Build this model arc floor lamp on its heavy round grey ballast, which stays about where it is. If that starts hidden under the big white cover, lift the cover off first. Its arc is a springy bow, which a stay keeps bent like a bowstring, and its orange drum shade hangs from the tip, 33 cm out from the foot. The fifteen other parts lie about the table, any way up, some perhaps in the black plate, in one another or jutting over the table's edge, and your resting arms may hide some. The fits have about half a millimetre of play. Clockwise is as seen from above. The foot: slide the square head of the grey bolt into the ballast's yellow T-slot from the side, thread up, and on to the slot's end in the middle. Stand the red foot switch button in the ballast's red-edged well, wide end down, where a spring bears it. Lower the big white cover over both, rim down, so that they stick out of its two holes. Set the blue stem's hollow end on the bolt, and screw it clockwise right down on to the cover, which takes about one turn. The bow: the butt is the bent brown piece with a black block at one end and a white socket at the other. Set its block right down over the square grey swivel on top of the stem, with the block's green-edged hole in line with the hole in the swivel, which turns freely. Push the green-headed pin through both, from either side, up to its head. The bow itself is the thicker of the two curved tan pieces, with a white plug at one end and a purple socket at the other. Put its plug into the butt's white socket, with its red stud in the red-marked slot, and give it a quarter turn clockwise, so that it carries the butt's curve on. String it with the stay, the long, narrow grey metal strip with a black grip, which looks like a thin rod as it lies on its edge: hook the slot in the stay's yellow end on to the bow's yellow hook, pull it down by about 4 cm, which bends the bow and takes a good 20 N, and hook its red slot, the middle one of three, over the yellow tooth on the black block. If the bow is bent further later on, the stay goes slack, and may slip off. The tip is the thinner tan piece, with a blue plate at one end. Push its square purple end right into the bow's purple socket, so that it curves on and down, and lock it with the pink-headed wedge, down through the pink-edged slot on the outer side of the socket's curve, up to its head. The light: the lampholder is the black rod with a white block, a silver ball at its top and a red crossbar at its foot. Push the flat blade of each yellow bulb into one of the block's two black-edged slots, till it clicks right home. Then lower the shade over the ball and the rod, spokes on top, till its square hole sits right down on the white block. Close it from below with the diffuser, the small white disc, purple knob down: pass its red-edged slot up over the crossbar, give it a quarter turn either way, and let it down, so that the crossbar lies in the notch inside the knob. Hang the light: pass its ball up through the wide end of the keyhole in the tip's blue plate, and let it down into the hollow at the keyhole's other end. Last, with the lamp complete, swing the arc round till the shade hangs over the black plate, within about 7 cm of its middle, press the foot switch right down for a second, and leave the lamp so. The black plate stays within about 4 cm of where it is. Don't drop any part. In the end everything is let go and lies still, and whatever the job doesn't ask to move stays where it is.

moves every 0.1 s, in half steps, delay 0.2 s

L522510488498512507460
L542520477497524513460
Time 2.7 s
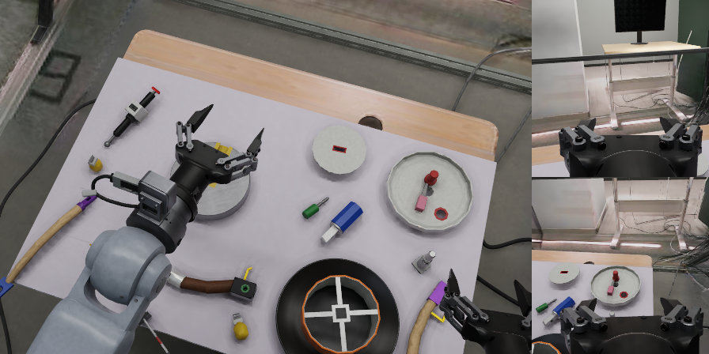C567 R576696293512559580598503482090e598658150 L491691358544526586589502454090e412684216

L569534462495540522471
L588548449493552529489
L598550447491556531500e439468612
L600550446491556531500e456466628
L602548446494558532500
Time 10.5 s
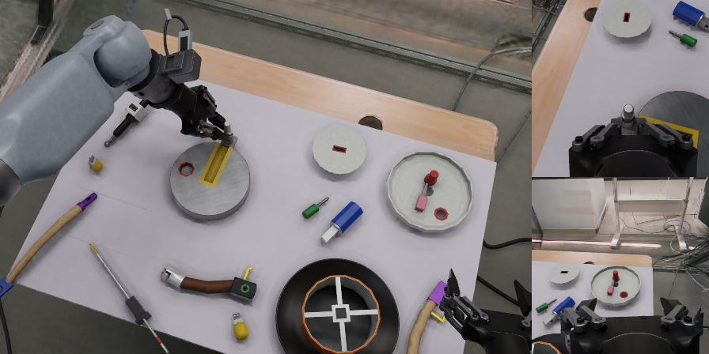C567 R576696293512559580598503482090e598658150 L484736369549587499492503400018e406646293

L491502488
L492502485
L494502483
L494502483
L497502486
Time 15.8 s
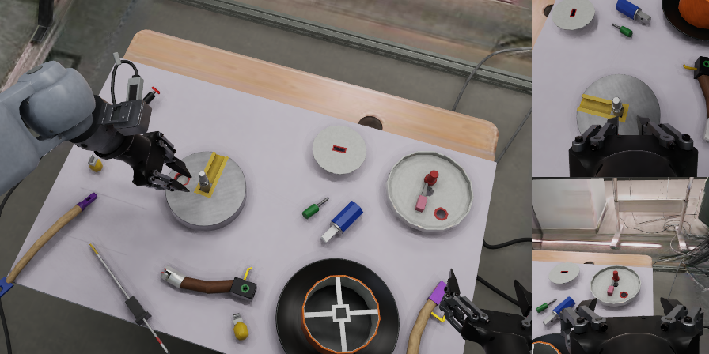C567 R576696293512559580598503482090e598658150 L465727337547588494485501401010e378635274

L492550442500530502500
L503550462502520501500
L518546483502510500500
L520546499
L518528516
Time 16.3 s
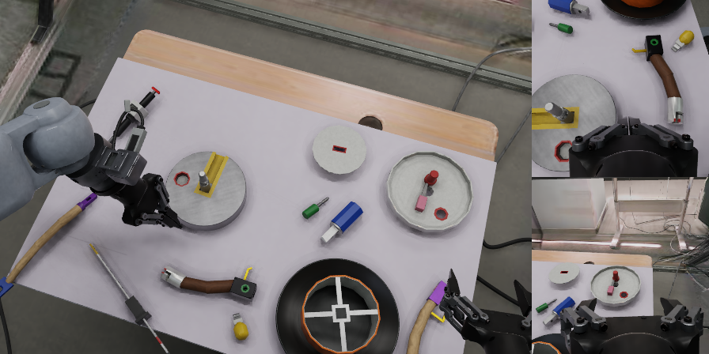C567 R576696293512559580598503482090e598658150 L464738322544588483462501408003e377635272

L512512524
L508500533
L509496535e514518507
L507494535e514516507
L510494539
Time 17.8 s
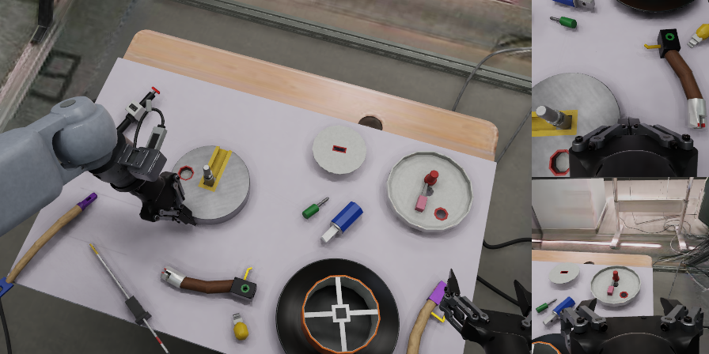C567 R576696293512559580598503482090e598658150 L468743327544588482462501408002e383642276

L501492514
L501492514
L501492514
L500494510
L500498508
L500498508
L499498506
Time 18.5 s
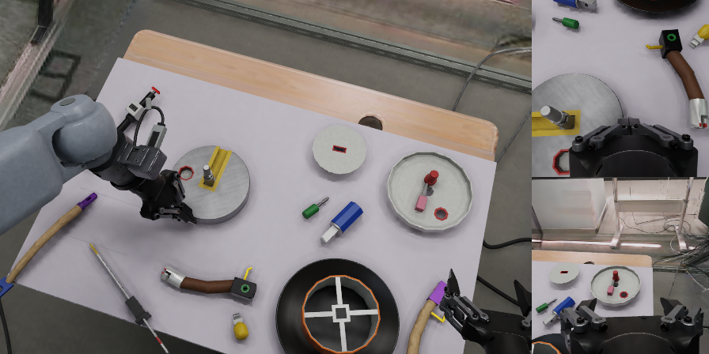C567 R576696293512559580598503482090e598658150 L468743328544588483462501408001e383642276

L499496506502500500505
L499496506502500500505
L499498506502500500505
L499498506502500500505
L499496506502500500505
L499496506502500500505
L499498506502500500505
L499486502502500500505
L497476497502500500505
L496448493
L495426487
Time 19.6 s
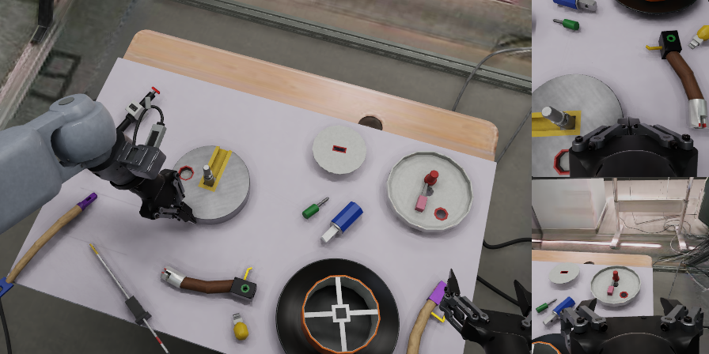C567 R576696293512559580598503482090e598658150 L468741328544588483462502408002e382641276

L531420499501496498540
L567426506501492494540
L611458514501490489537
L628486526501486489518
L636502524499486488507
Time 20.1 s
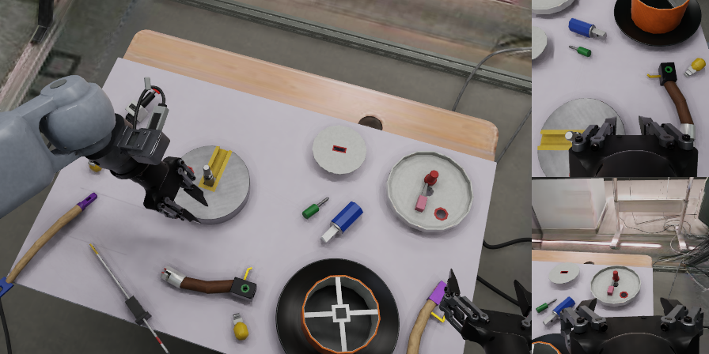C567 R576696293512559580598503482090e598658150 L483725329549586487469503405045e384640277

L631504529499484488500
L629504532498484490500
L633502531498484490500
L632502533499484488500e592556521
L629504530499484488500e594552514
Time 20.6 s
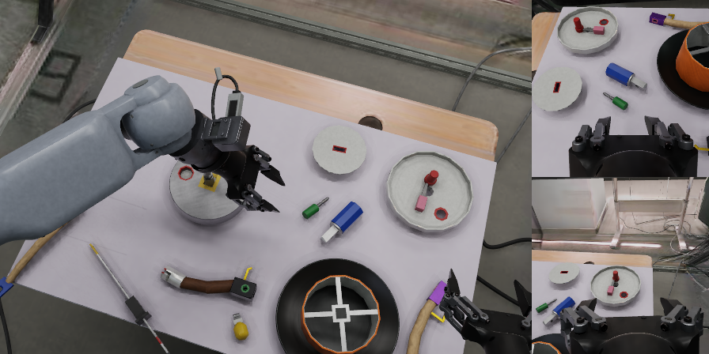C567 R576696293512559580598503482090e598658150 L515725336558581493482504402049e401652284

L629506532498482490500
L629506530498484490500
L627502532500484490500
L624506533500484490500
L608506527498486492500
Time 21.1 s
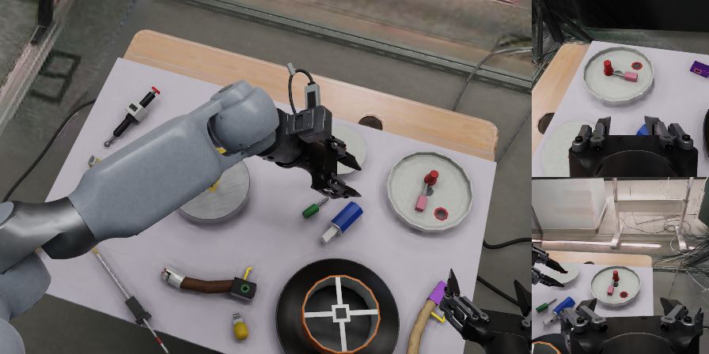C567 R576696293512559580598503482090e598658150 L549726343566575501497504400049e425663288

L588506524499488494500
L557504521499490496500
L539502515499494496500
L517502510
L505500505
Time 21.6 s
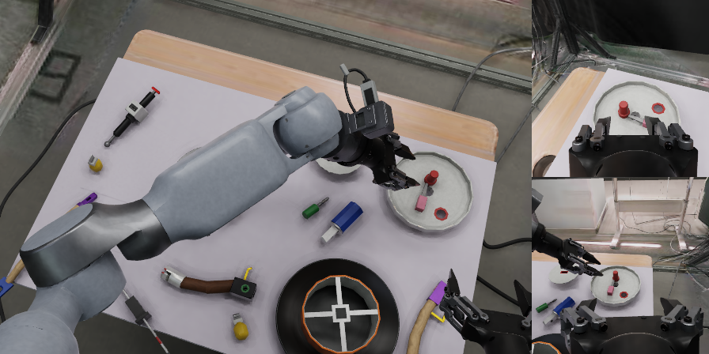C567 R576696293512559580598503482090e598658150 L569727348570571507506503400049e443666289

L499498504e496494507
L499498504e496494507
L497502505
L497502503
hold
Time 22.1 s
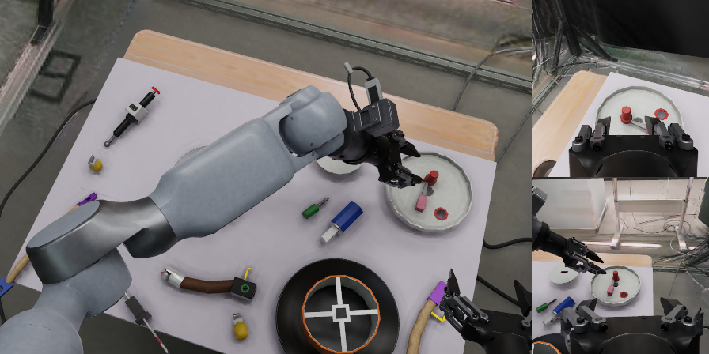C567 R576696293512559580598503482090e598658150 L570727348571571507507503400049e445665289

hold
hold
L511516503502504500489
L526530504502508500489
L531538501499506502492
L530536503
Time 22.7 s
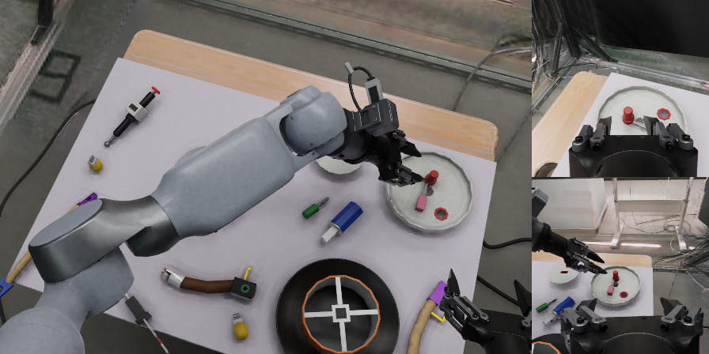C567 R576696293512559580598503482090e598658150 L573730349571570505504504400041e447665290

L526530504
L519526502
L513518503e515488509
L509512502e507486511
L502508501502500501461
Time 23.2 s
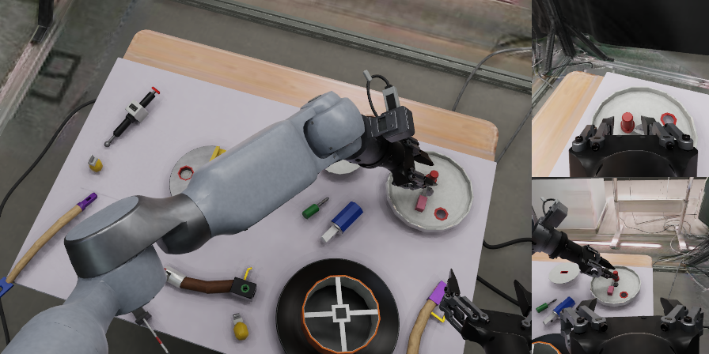C567 R576696293512559580598503482090e598658150 L579736349571570504504502400039e456663290

L502506500500500500461
L501502498500500500474
L501502498500500500485
L501502498500500500485
L500502498500500500485
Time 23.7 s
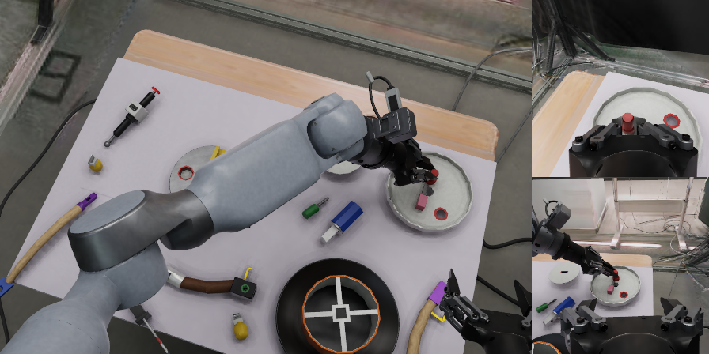C567 R576696293512559580598503482090e598658150 L580737349571571505504503400016e456662291

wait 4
L500478498
L500454500
L491432504
L481424507
L441442512502502500490
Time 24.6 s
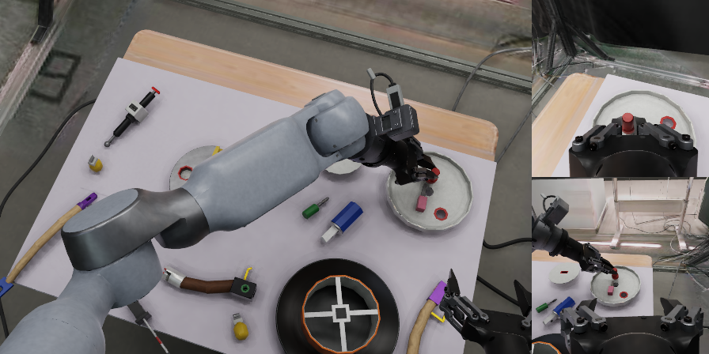C567 R576696293512559580598503482090e598658150 L578728349570571505504503400016e449661293

L409458516504504499490e405482515
L377476520504504499490e384484504
L368484514503504497490
L370486507503502495490
L368488506503502495490
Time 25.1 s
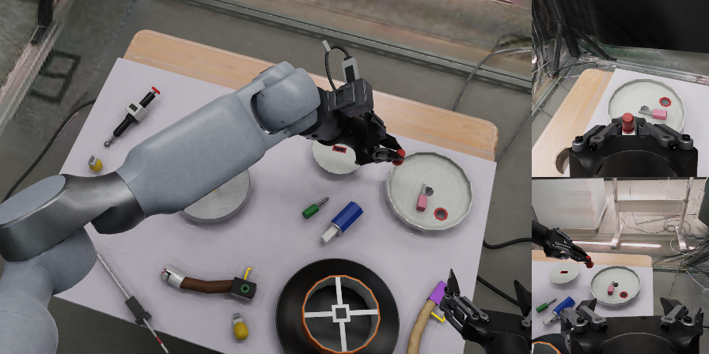C567 R576696293512559580598503482090e598658150 L554720353571570505501505400016e430657294

L368488508
L366490515500498498490
L365492521
L366494523498496500490
L365496527497494503490
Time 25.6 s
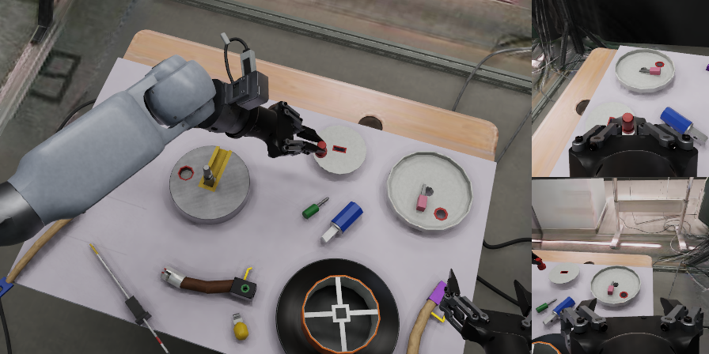C567 R576696293512559580598503482090e598658150 L520718356573568505501506400016e404652287

L365498529497494505490
L364506523498494507490
L362512516496492509490
L371524488496492507490
L382530465497492503490
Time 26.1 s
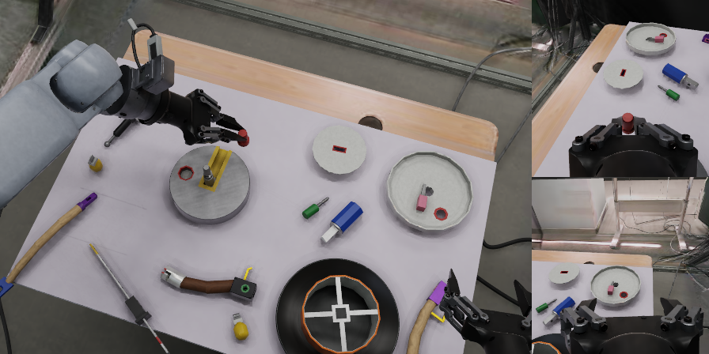C567 R576696293512559580598503482090e598658150 L485719361569572506505503400016e388645280

L417546455497494503490e456490449
L445552460e474502461
L479542472
L485536487
L495518497
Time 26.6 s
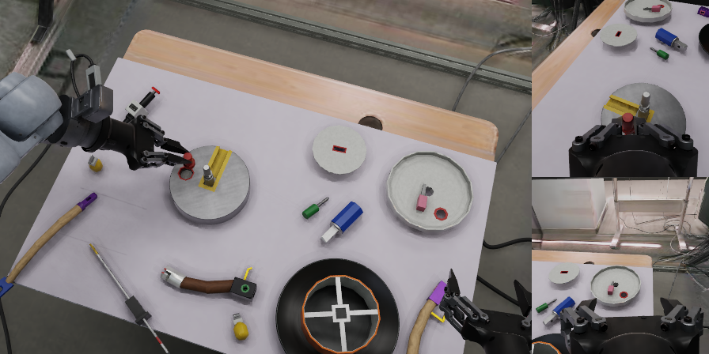C567 R576696293512559580598503482090e598658150 L466729353568573508509502400016e379641271

L499508496
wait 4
L500504500
L500506500
L500508498
L500508498
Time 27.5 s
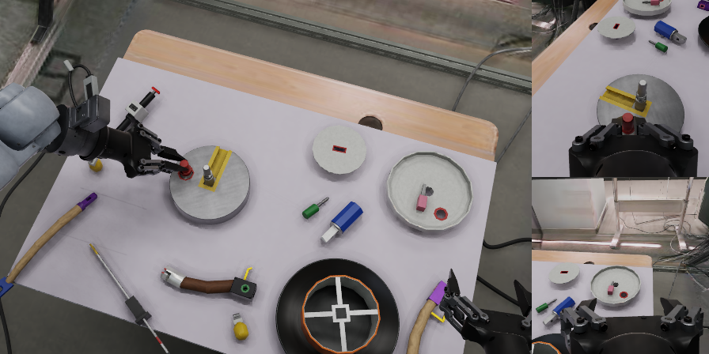C567 R576696293512559580598503482090e598658150 L465731353568573508510502400016e379642270

L500510498
L500508498
L500508498
L498506499
L498506499
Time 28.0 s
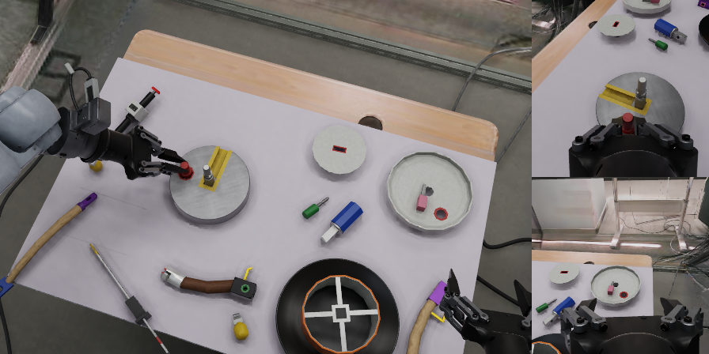C567 R576696293512559580598503482090e598658150 L465733352568573508510502400016e379642270

L499506502
L500506502
L504506501
L504506499
L503506495
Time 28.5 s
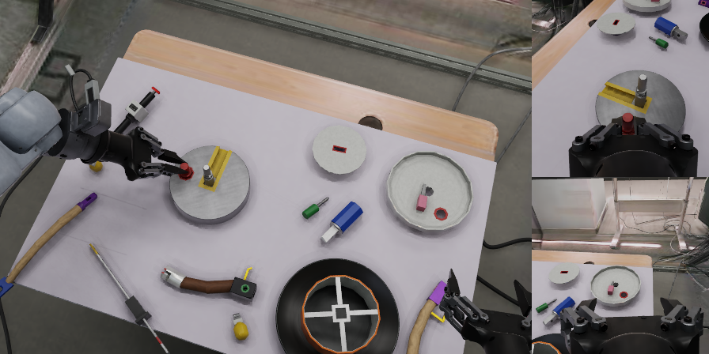C567 R576696293512559580598503482090e598658150 L465734352568573508510502400016e380643270

L501506498
L500506498
L500506498
hold
hold
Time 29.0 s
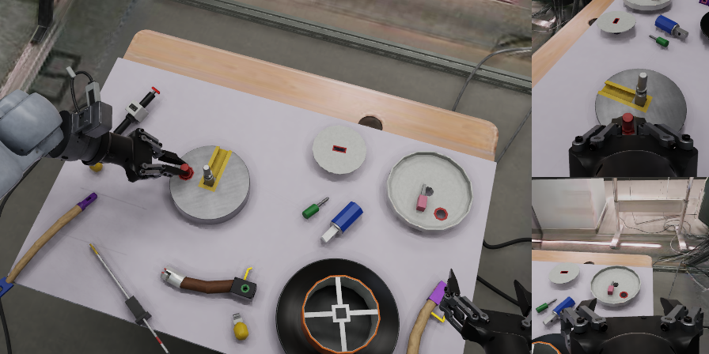C567 R576696293512559580598503482090e598658150 L465735352568573508510502401016e380643270

hold
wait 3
R495520520498502500460 L500500500500498500519
R491540537494506501460 L500500500500498500519
R487560555492508500471e498556583 L500500500500500500516
R483566566492510500489e501552597 L499498504500500500505
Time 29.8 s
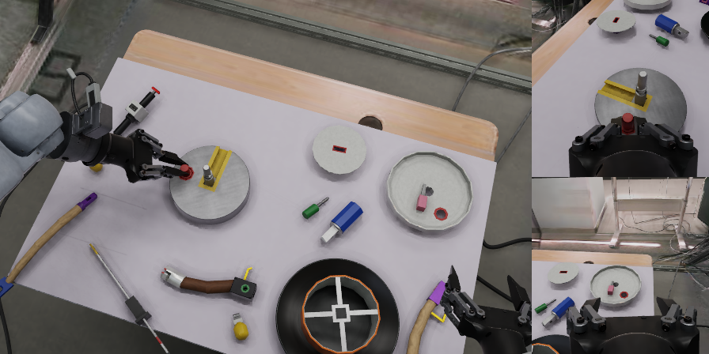C567 R575699297514560579598503480061e596663156 L465736352568573508510502401029e380643270

R482572570492510500500 L491488504
R478572571490508502500 L484478502
R482574568490508500500e482538595 L466460502
R484572570490510500500e491524597 L455448501
R485570565490510500500 L464458503
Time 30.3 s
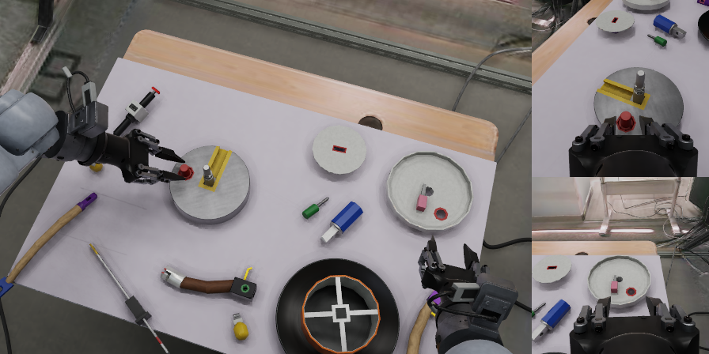C567 R571719315521567571595502470051e590677180 L460731351568573507510501400034e378641269

R484566562492508500500 L480474501
R493550545494506499500e499502564 L496488499
R497534530496506499500e517490553 L499492502
R502514516 L501494504
R497506505 L499494504
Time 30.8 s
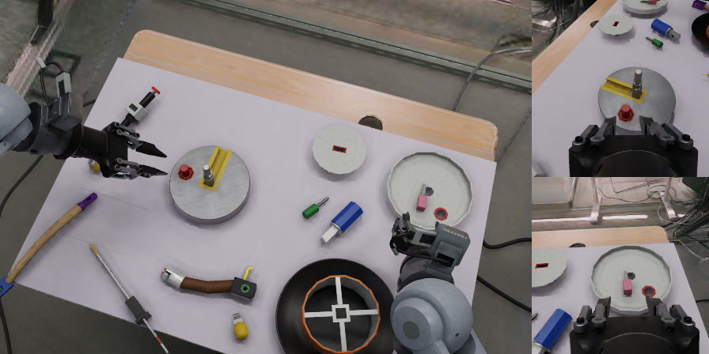C567 R568730327525571566593500464051e587681195 L456727351567573508510501400034e374636268

L499494504
L499494504
L499494504
L499494504
L499494504
L499496502
L500498502
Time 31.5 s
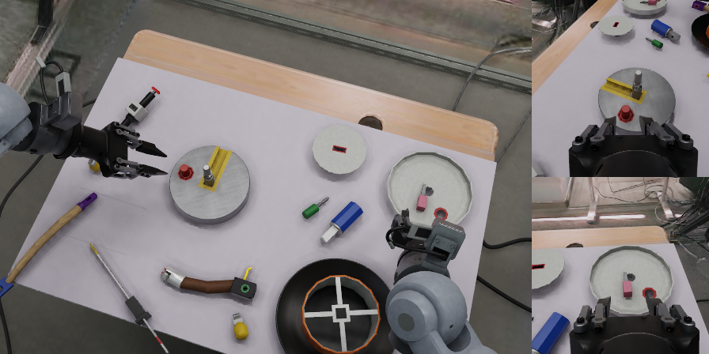C567 R568731327526571566593500464051e588680198 L456726351568573508510502401034e374636268

hold
hold
R506514515499490496472
R513530528498482492472
R524536529497488495481e537472532
R517534527498496499495e528478536
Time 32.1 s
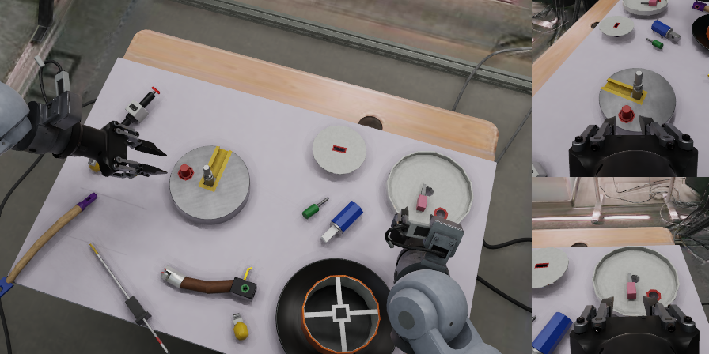C567 R568733331522570568595498470028e590679200 L456726351568573508510502401034e374636268

R514524525
R509524518
R505516513
R504510509e513488519
R503506503500500500476e518484516
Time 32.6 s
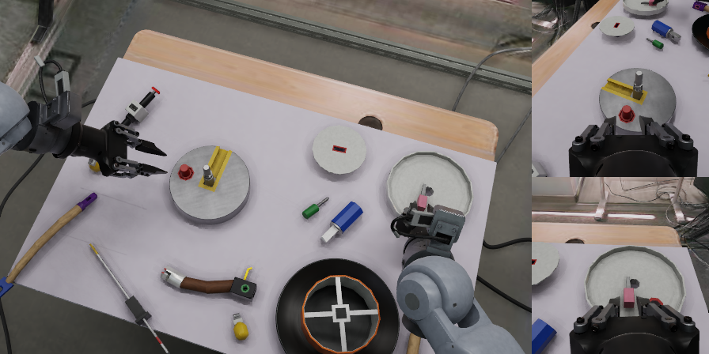C567 R571740336522571567596497472024e594675206 L456726351568573508510502401034e374636268

R506502501500500498476
R502502500500500498486
R502502500500500498486
R500502500500500500486
hold
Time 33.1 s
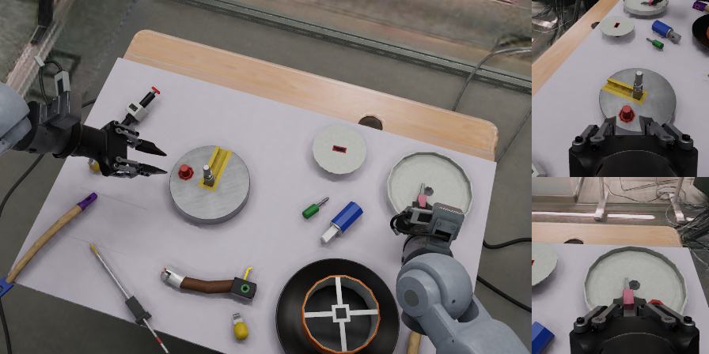C567 R571740337522571567596497472015e596674208 L456726351568573508510502401034e374636268

hold
R501478498
R500456498
R499440488502504500490
R496440474502506500490e521484493
R488468441500512502490e516492473
R483486422502518501490
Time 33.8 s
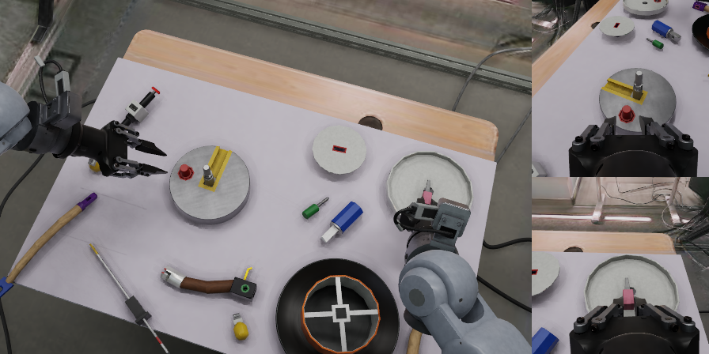C567 R571731333524571566595497469015e597673205 L456726351568573508510502401034e374636268

R473518398501520506490
R475530391501522506490
R484544417499516502490
R483550449499508502490
R494544475
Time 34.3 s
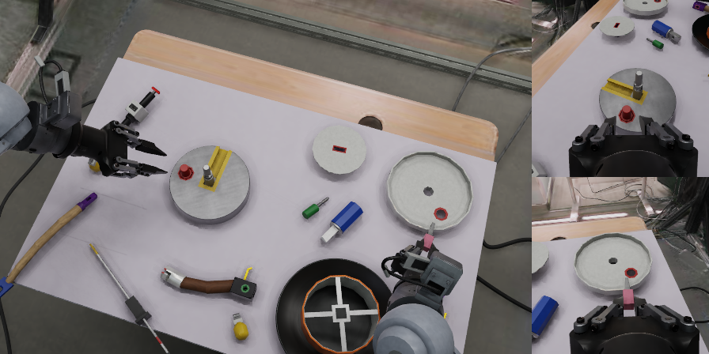C567 R567734312534571562588500452015e596675195 L456726351568573508510502401034e374636268

R497540486
R499522496
R501510496
hold
hold
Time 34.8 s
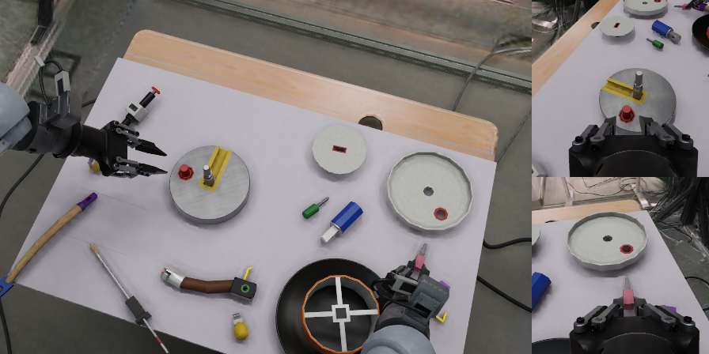C567 R567742309535571561587500451015e594676191 L456726351568573508510502401034e374636268

hold
R500508498
R500512498
R500518498
R498518499
R500512498
R500504498
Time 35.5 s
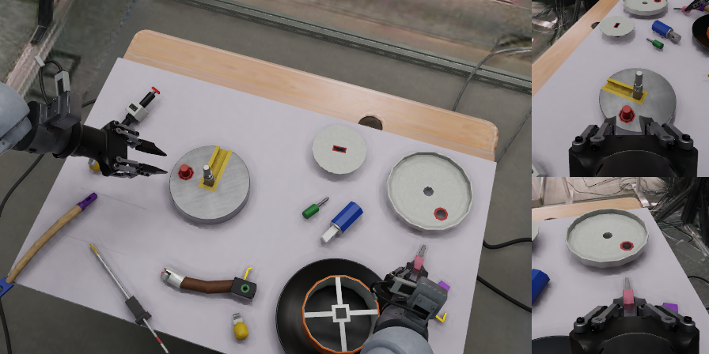C567 R567744309535571562587500451015e594677191 L456726351568573508510502401034e374636268

hold
hold
R498502499500502500515
R500502500500502500515
R500500500500500500512
hold
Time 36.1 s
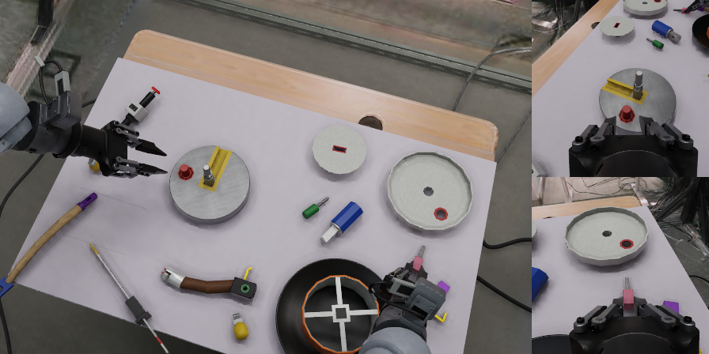C567 R566745309535571561587500450024e593677191 L456726351568573508510502401034e374636268

R496488491
R489478482
R480464468
R473454459
R464446480495494503523
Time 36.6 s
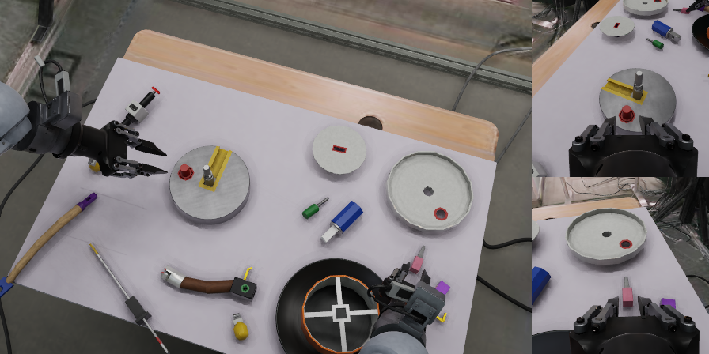C567 R565741305536571561586500450028e593677191 L456726351568573508510502401034e374636268

R462446503489492507523
R473446556486486510515e488512559
R477454592480480511500e491504597
R497436612477482508500
R504422614477480506500
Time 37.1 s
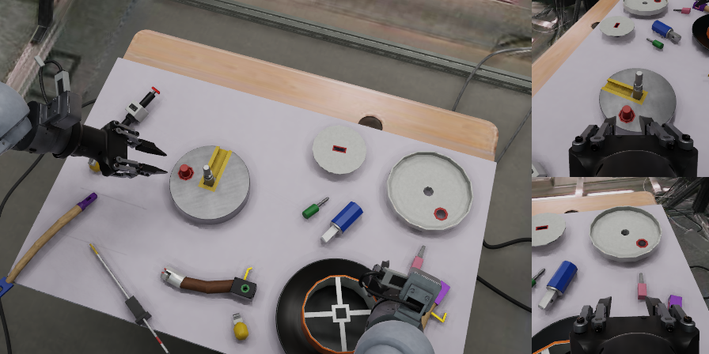C567 R556729311522583552592499462049e594674203 L456726351568573508510502401034e374636268

R506408606480482503500e517444644
R510404590483486498500e547402647
R500432576489488490500
R493468564495488487500
R476534545490480494500e519424569
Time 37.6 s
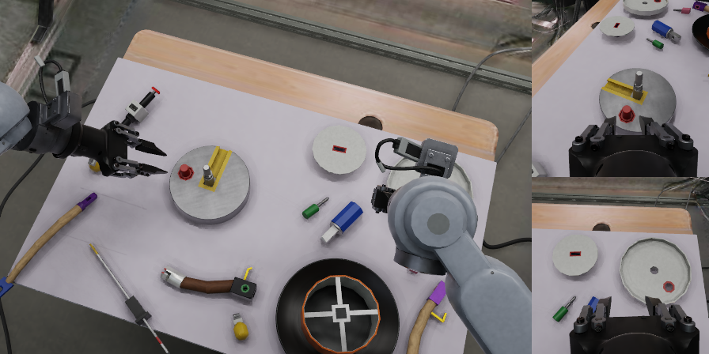C567 R556710332516590541597495474049e597663231 L456726351568573508510502401034e374636268

R488570544488476495500e530406565
R524578523484478502500
R538566505480478511500
R554540501482486509500e535364543
R548522501486492503500e512390538
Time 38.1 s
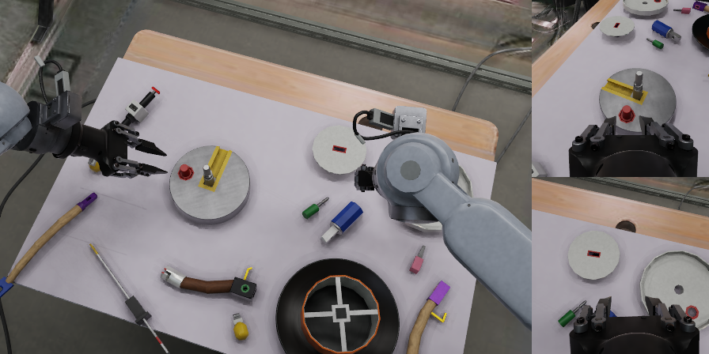C567 R551725339502595531600499496049e602642247 L456726351568573508510502401034e374636268

R527508502494498499500
R515502502
hold
hold
hold
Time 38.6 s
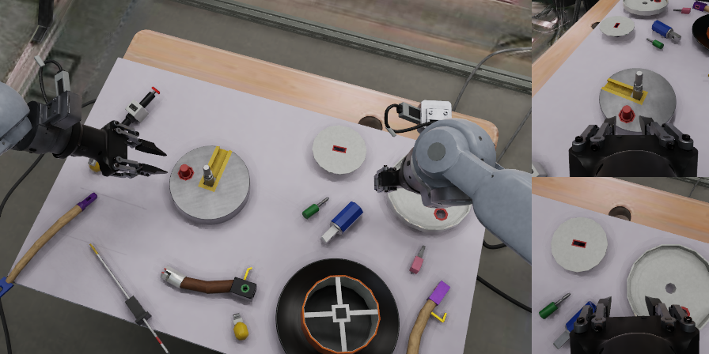C567 R557728339500597525600501499049e605625252 L456726351568573508510502401034e374636268

R500518508502500500476
R501538514502500500476
R500550510498500500484e479498522
R502546508e478488526
R509534510
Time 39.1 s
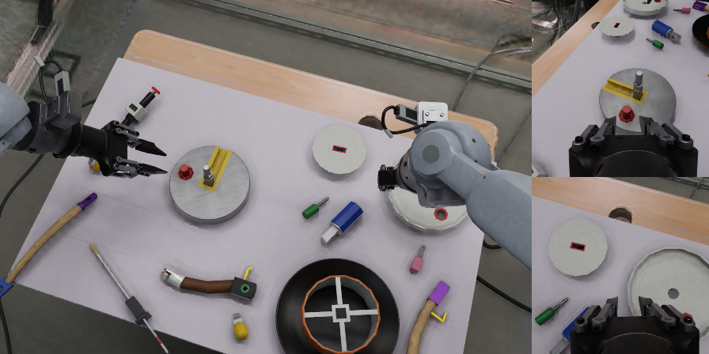C567 R556734341499597526600502499027e603626254 L456726351568573508510502401034e374636268

R508528508
R503522505e486486518
R500516502e486476520
R505506503501498498474
R504502501501500498474
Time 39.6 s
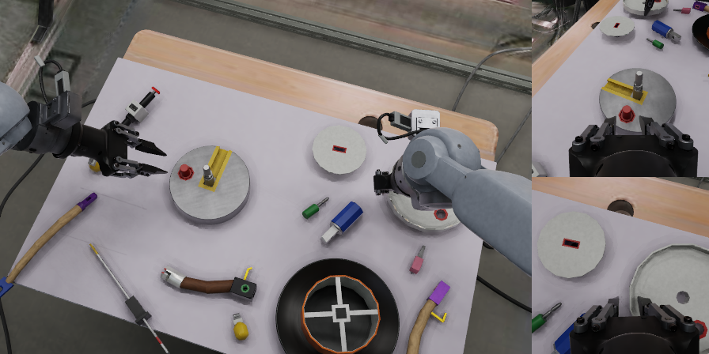C567 R556741343499597525600501499027e599624258 L456726351568573508510502401034e374636268

R500500500500500498484e494484510
Re494484510
hold
hold
hold
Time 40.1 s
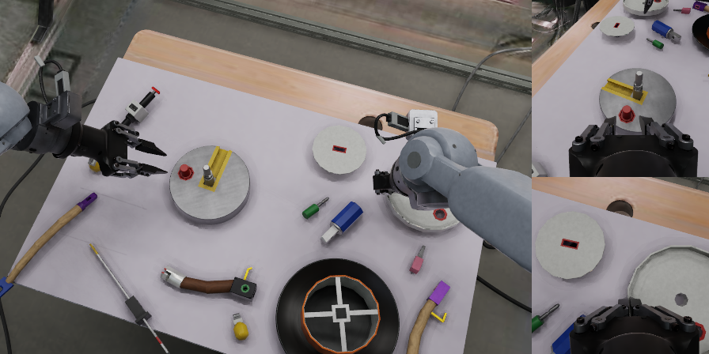C567 R557741343500597526600500499003e598621260 L456726351568573508510502401034e374636268

R502488500
R502478500
R500472502
R496470501e500460508
R496480501e498466509
R502492501
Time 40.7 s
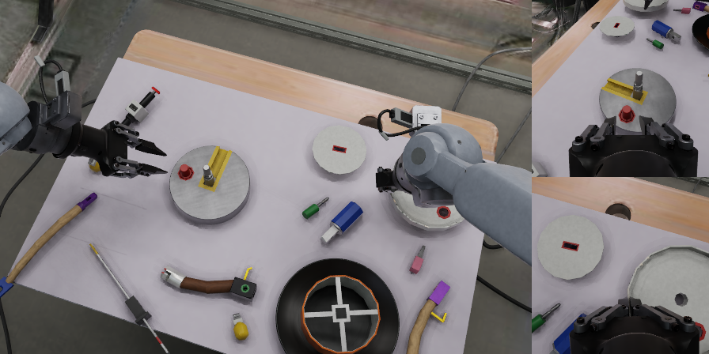C567 R557737343500597525600501499003e599619260 L456726351568573508510502401034e374636268

hold
hold
hold
hold
R498480500 L521488495505508497538
R498458499500500502498 L544476487509518494538
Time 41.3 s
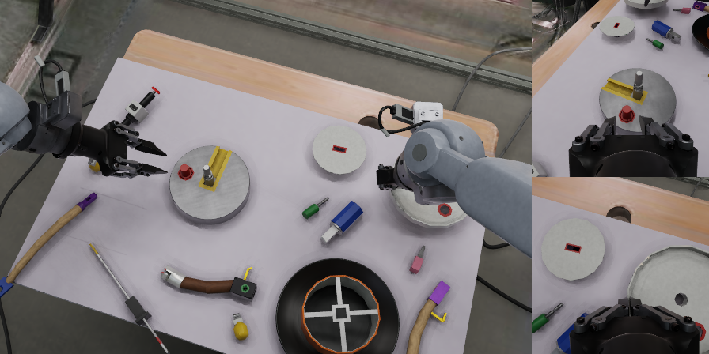C567 R557735343500597526600500499003e600614260 L456726351568573508510502401034e375637268

R489432497506500515498 L571462480514530488527
R481422490510502524498e550448459 L587454476517536485509
R473428482515504535498e559458440 L594450473517538485500
R463436476517504543498 L598446472517540485500
R466444469516506548498 L600444473519542485500
